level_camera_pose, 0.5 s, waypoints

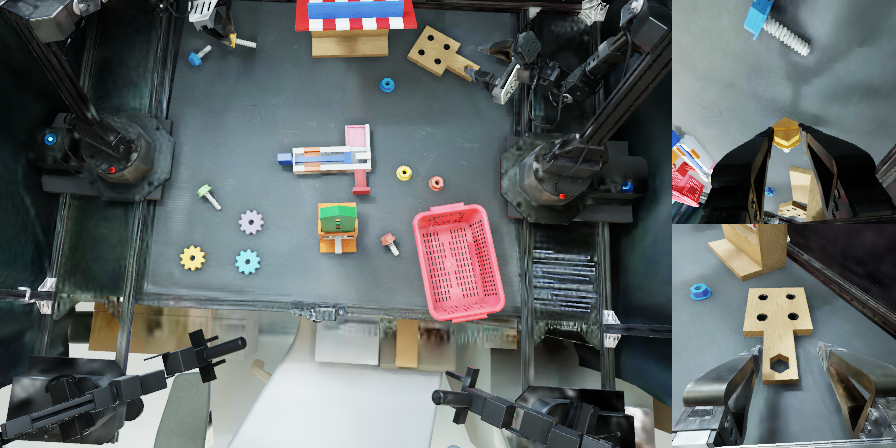R 320 1006 561, -78 36 52, 54 -3 84, 53. L -244 985 608, 21 93 -30, 2 30 95, 24. Camera 1048, 0 98 18, 100 0 0
R580751390422536552554497584053 L439746402521593470502530595024

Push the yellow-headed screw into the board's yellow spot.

R574760388421538549553500585053 L439746402521593470502530595012
